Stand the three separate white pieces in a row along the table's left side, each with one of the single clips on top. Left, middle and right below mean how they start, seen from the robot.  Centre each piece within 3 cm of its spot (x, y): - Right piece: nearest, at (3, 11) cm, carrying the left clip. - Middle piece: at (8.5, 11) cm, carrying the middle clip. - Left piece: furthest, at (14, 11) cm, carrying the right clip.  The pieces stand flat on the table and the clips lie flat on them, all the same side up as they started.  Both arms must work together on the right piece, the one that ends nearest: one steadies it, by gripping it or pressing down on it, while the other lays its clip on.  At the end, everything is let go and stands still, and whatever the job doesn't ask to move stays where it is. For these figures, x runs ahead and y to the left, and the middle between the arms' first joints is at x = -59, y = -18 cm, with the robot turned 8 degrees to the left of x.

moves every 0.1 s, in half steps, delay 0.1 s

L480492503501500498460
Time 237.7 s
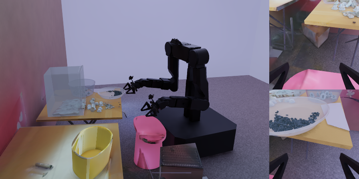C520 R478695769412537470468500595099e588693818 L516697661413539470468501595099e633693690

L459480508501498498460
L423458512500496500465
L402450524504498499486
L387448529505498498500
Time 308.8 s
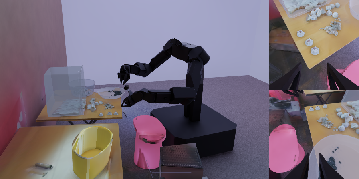C520 R475667733488551415401500515019e523657837 L482673643429560536546501589050e591648631

hold
hold
hold
hold
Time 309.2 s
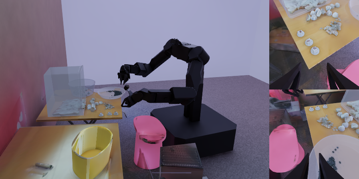C520 R475667733488551415401500515019e523657837 L482673643429560536546501589050e591648631

done
